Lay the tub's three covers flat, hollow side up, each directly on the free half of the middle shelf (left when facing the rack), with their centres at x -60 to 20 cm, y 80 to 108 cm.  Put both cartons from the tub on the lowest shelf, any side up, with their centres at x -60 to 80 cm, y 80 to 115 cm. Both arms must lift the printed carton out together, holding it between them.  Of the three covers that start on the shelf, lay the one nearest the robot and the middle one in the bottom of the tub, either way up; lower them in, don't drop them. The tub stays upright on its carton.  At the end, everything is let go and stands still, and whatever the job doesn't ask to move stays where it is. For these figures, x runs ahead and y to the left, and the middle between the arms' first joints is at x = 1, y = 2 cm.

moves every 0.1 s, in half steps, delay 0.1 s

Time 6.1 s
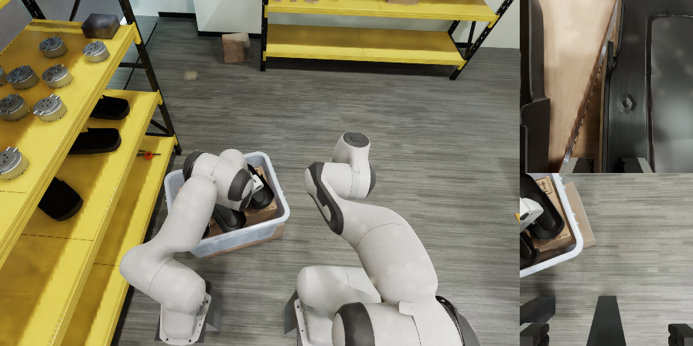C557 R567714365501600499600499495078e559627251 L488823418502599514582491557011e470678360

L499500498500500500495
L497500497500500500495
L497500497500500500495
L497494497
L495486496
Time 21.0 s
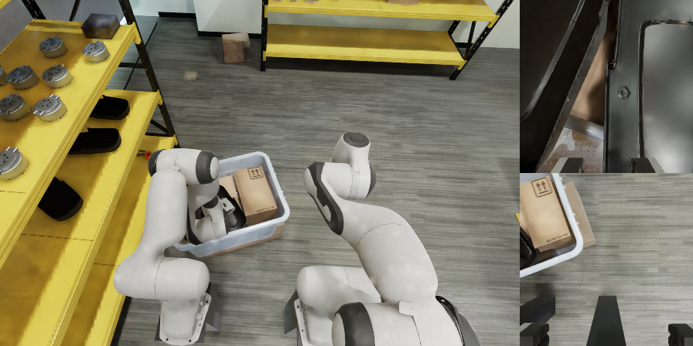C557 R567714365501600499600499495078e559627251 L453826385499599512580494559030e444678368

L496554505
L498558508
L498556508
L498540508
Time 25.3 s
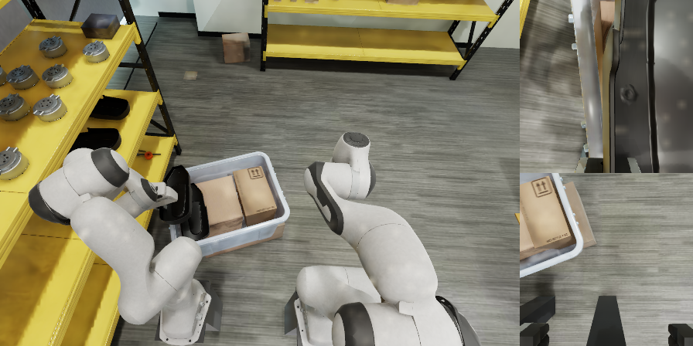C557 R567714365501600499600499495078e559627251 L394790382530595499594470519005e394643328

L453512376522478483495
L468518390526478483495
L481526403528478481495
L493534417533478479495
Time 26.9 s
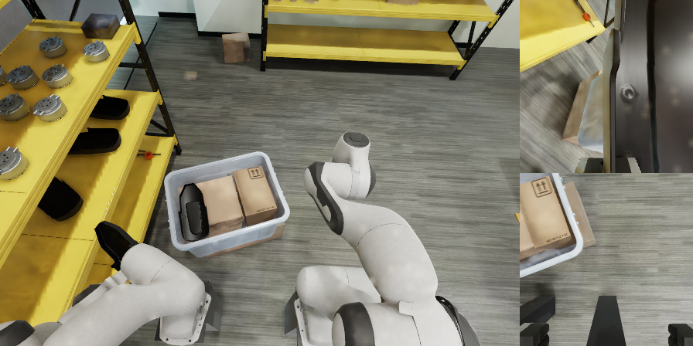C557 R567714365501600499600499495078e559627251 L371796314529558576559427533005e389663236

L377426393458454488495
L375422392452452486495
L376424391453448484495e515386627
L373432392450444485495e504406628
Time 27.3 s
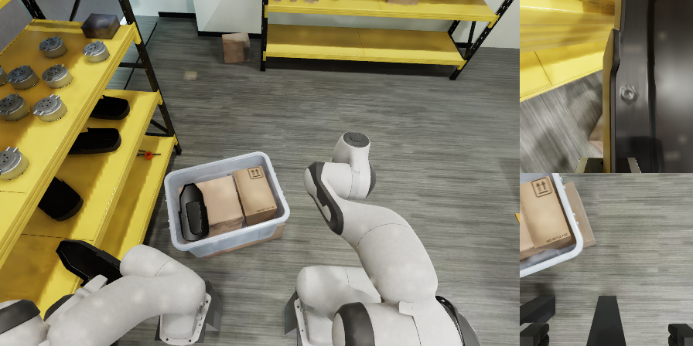C557 R567714365501600499600499495078e559627251 L352788297512571569545434560005e395649243

L370436395450444485495
L366444402450446485495
L366452404451444488495
L375470409453448490495
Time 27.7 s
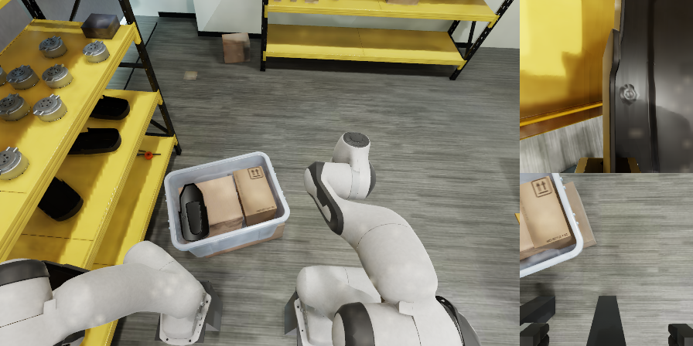C557 R567714365501600499600499495078e559627251 L333779280500586551521450584005e395639258

L382484413455452491495
L402506429463458491495
L414522444471464493495
L437534465480474496495
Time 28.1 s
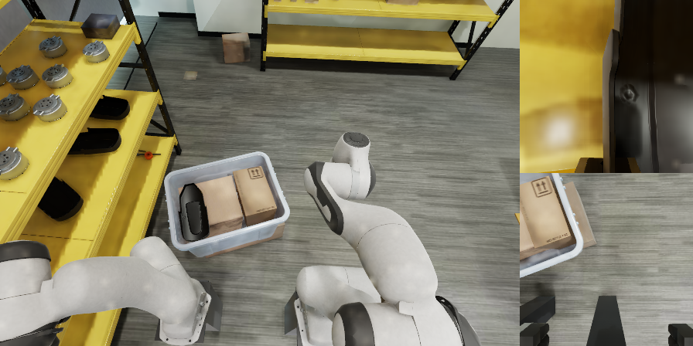C557 R567714365501600499600499495078e559627251 L317776267495595530499470595005e391638265

L456546479487482496495
L470548489492488498495
L476546495494492498495
L480534498496494499495
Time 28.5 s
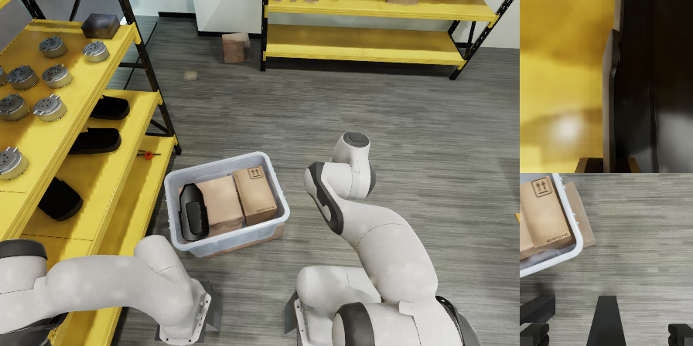C557 R567714365501600499600499495078e559627251 L312779264494597524492476597005e386641267

L482522499496494499495
L482514499496494499495
L484510499496494499495
L483510501
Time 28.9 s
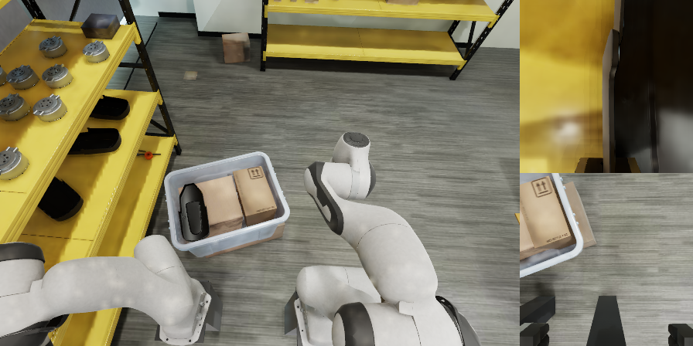C557 R567714365501600499600499495078e559627251 L312782263494597524491476597005e384643266

L485510502
L487510502
L489508501
L494506500
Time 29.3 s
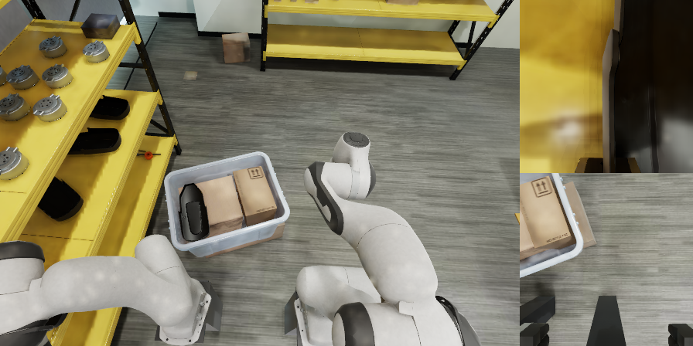C557 R567714365501600499600499495078e559627251 L310782264494597522489477597005e383644267

L499504498
hold
hold
L502496499
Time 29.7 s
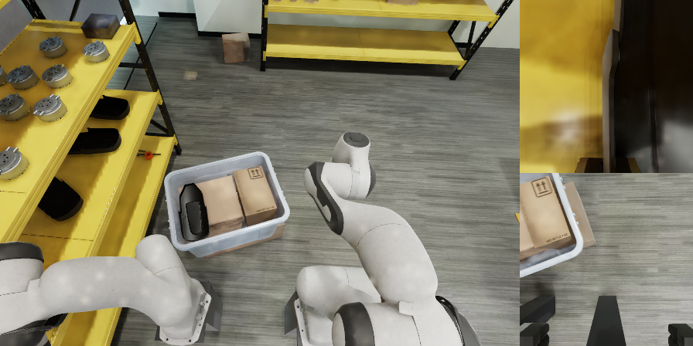C557 R567714365501600499600499495078e559627251 L310783263494597522488478597005e382644267

L502496501
L502496501
L502496501
L502496501
L502496501
L502496501
L502496501500502500525
L502496501500502500525
L502496501500500500522
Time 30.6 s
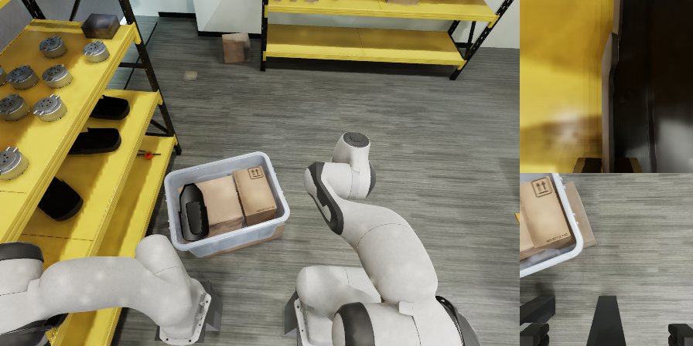C557 R567714365501600499600499495078e559627251 L310783263494597522489478597018e382644267

L502496501
L502496501
L502496501
L504498501
L505480497500498513500
L508464494499494525500
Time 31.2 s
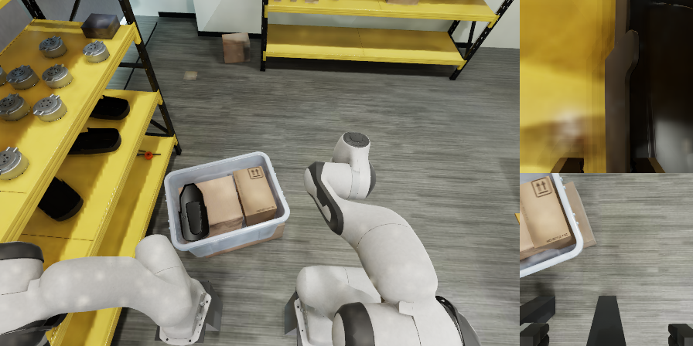C557 R567714365501600499600499495078e559627251 L309783263494597522489478597030e383644266

L513450491498492535500
L522444488496492536500
L528452490495494530500
L528462491495496524500
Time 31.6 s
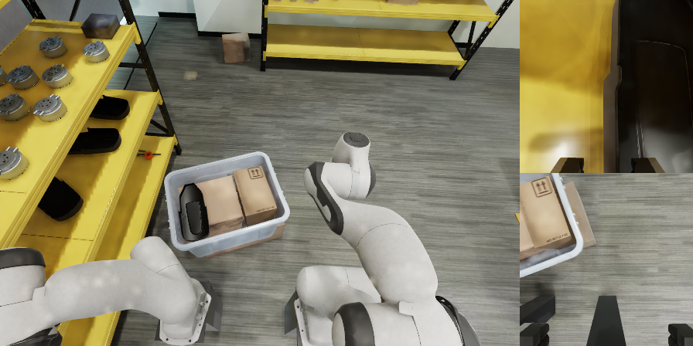C557 R567714365501600499600499495078e559627251 L308776262476595520488477597030e388641263

L549466504493496517500
L569468514490496512500
L599470533484496512500
L622472546476498512500
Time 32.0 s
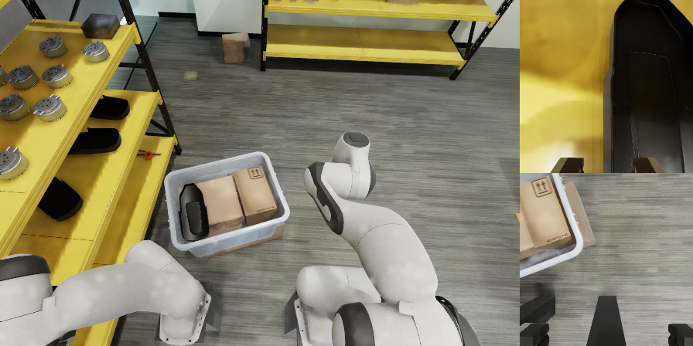C557 R567714365501600499600499495078e559627251 L314770263465592515488479597030e396638259

L639482572470506510500
L648494592467514505500
L639512616473530494500
L624524632479540486500
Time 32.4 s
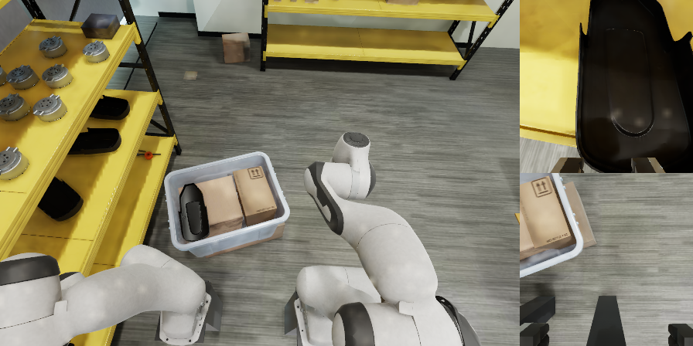C557 R567714365501600499600499495078e559627251 L331769274460592506493490599030e399635259

L599532644486552477500e472478610
L581536649490560472500e473476628
L571540648495564467500
L564540644498566464500
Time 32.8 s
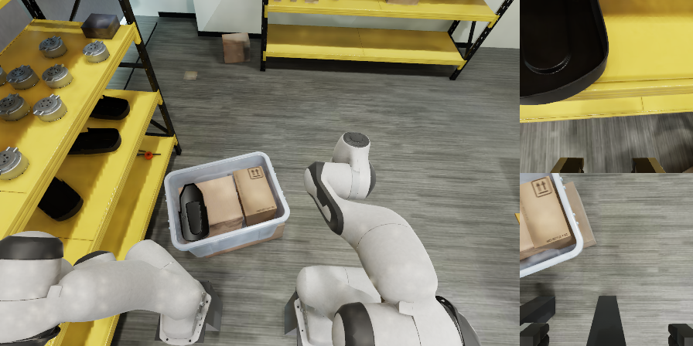C557 R567714365501600499600499495078e559627251 L348776301476596512523493597030e394634272

L561540639500566465500
L558542636502566465500
L561544639503564468500
L568546643505564470500
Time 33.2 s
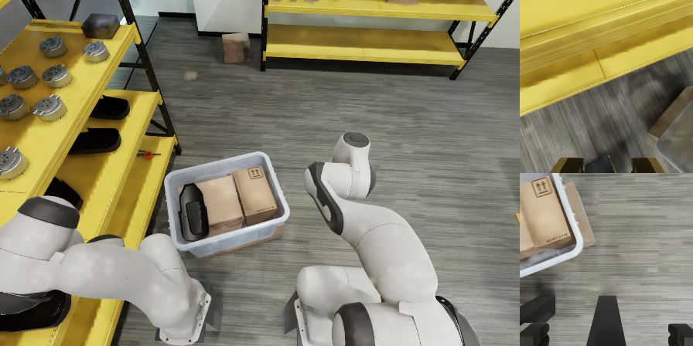C557 R567714365501600499600499495078e559627251 L359781320497598517549486586030e392633288

L579548642504562474500
L590554641505560476500
L602560634503554482500
L612566629504548487500
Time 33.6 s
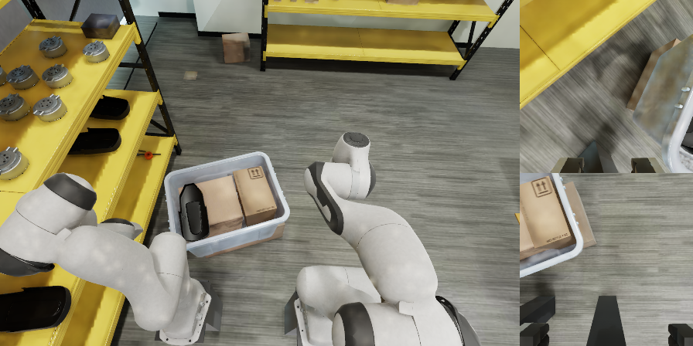C557 R567714365501600499600499495078e559627251 L371785341514598517573479565030e391635304

L623570622502542492500
L628570619502538499500
L637568615500532506500
L644566613501530511500
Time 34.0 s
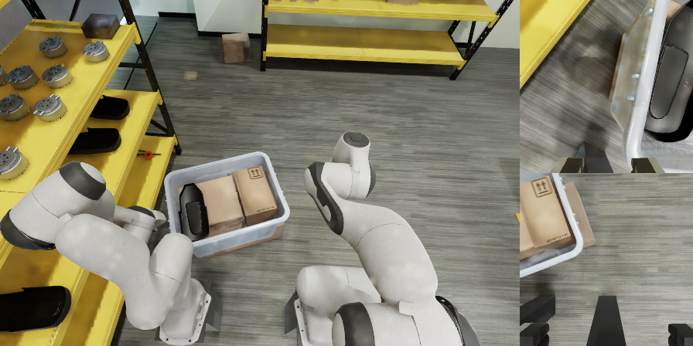C557 R567714365501600499600499495078e559627251 L390791358520597513586476546030e389641318

L646566606500526515500
L645568597501522517500
L635572586499518518500
L627578577498516522500
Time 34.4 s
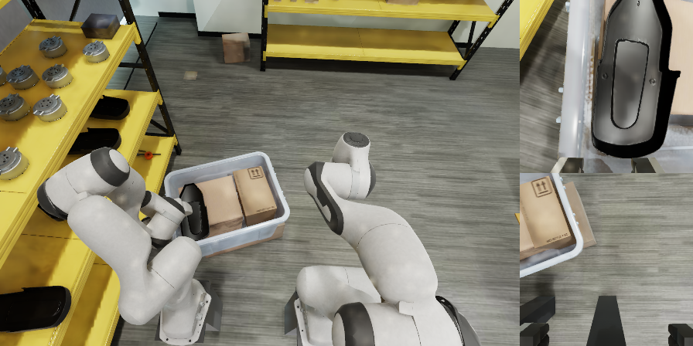C557 R567714365501600499600499495078e559627251 L412797374514598512593482531030e396649337

L616588567498512522500
L608594565499510525500
L591606554498508522500e637606609
L572616546498504520500e631612593
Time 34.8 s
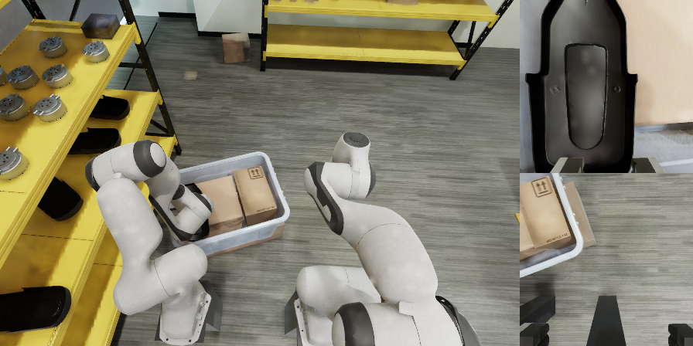C557 R567714365501600499600499495078e559627251 L432805385506599512597492522030e413659355

L540614533497500516500
L517608522498498514500
L499582512499498510500
L486560504500496506500
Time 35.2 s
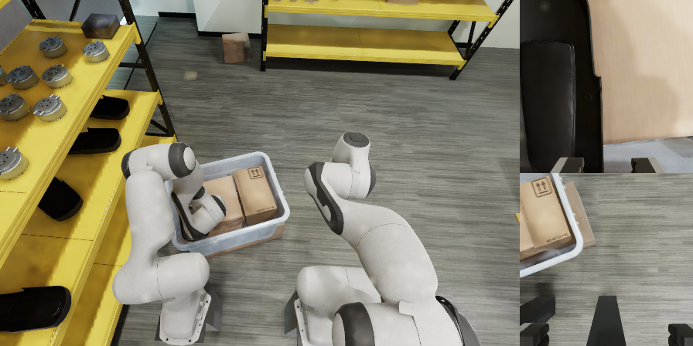C557 R567714365501600499600499495078e559627251 L442818390500599512598498519030e428670365

L485540502498496506500
L488528499e505526510
L490522499
L493522496
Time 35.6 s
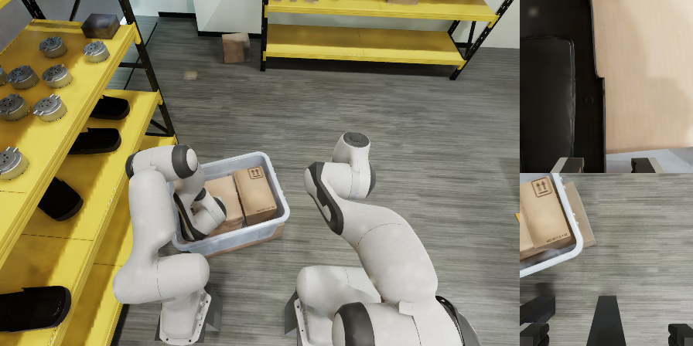C557 R567714365501600499600499495078e559627251 L441820391499599512598499520030e428673366

L495520496
L497518495
L501512498
L502506501
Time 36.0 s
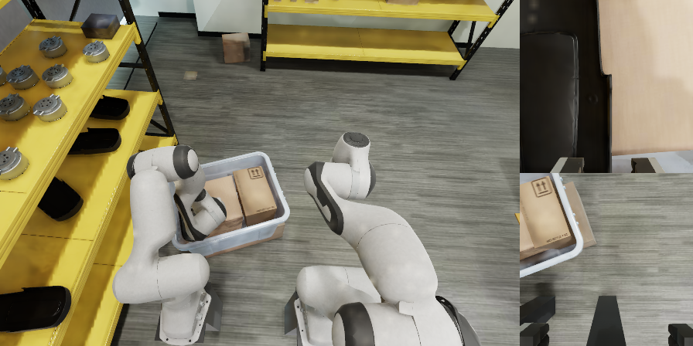C557 R567714365501600499600499495078e559627251 L440822390498599511598500521030e429675367

hold
L498496501
L496494501
L496494499
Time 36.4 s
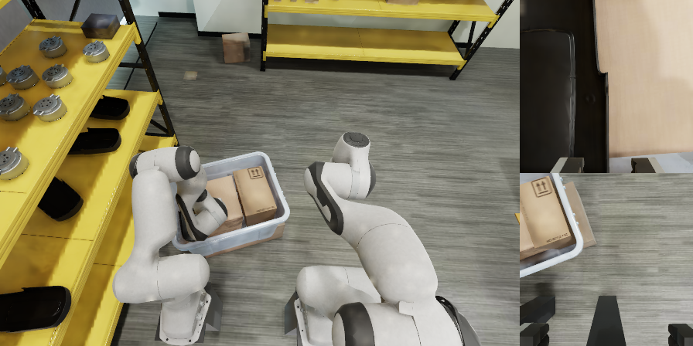C557 R567714365501600499600499495078e559627251 L440823391497599511598501521030e430676367

L498496499
L499496498
L499496498
L499496498
L501496498
L500514500499500504500
L498532501497502512500
L499546504497502512500
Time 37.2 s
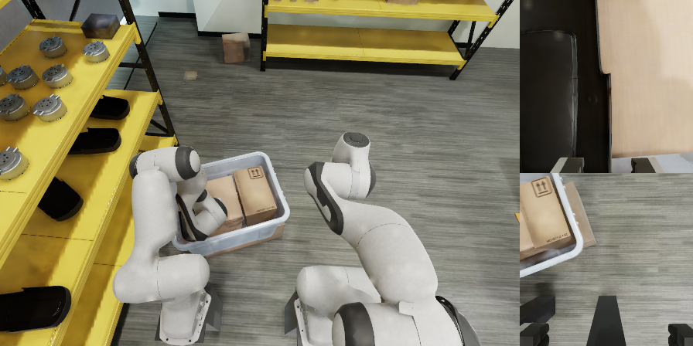C557 R567714365501600499600499495078e559627251 L439823390496599511598502521030e430677368

L504558507498502508500
L510566509
L505570510e523564515
L501556511e517550511
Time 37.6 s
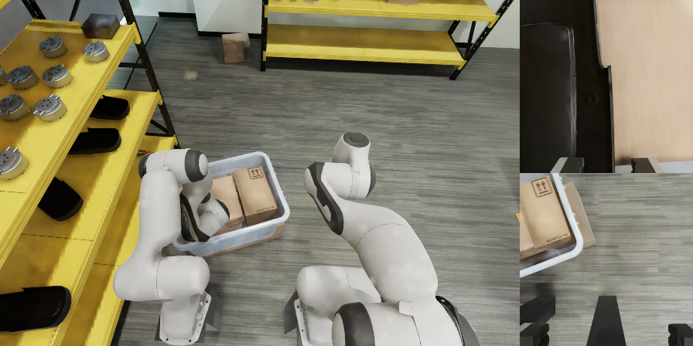C557 R567714365501600499600499495078e559627251 L439828390492599510598506519030e435681369

L501540511
L508526509
L512516508
L512512508
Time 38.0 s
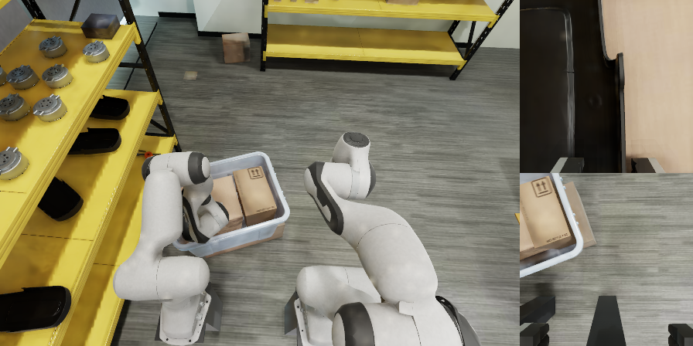C557 R567714365501600499600499495078e559627251 L438833391491599510598507519030e436686370

L509510505
L504510501
L500508500
L498504499
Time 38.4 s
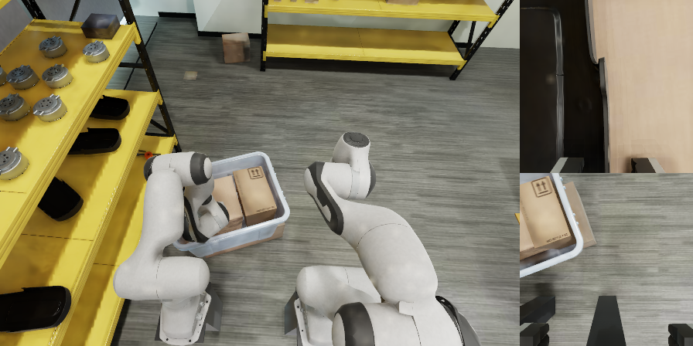C557 R567714365501600499600499495078e559627251 L439834392492599510598506520030e437686370

hold
hold
hold
hold
L500498500500500500470
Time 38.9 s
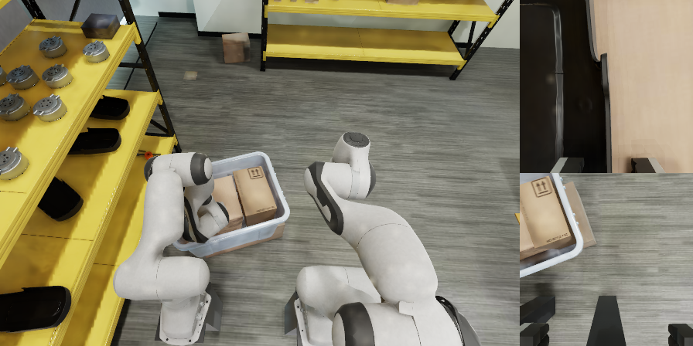C557 R567714365501600499600499495078e559627251 L439835392492599510598506520030e437687370

L500498500500500500470
L500498500500500500486
L500498500500500500495
L500498500500500500495
